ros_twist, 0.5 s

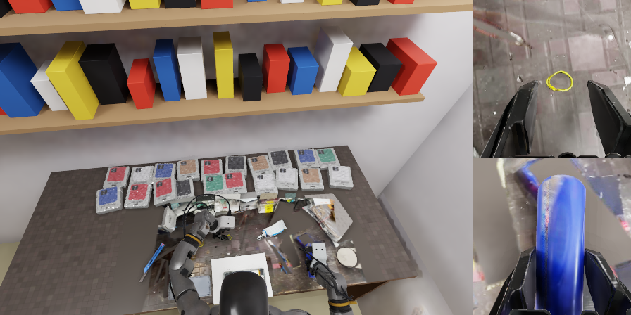R 255 -270 34, 59 -1 -81, -2 -100 -1, 36. L 349 78 39, 0 -52 -86, -100 -2 1, 39. Camera -84 19 1079, 64 2 -77, 3 -100 0

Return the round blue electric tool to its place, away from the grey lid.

right_twist: {linear: {x: 0.000, y: 0.014, z: 0.000}, angular: {x: 0.00, y: 0.00, z: 0.00}}
right_gripper: {position: 0.020}
left_twist: {linear: {x: 0.000, y: -0.001, z: -0.009}, angular: {x: 0.01, y: 0.00, z: -0.03}}
left_gripper: {position: 0.039}
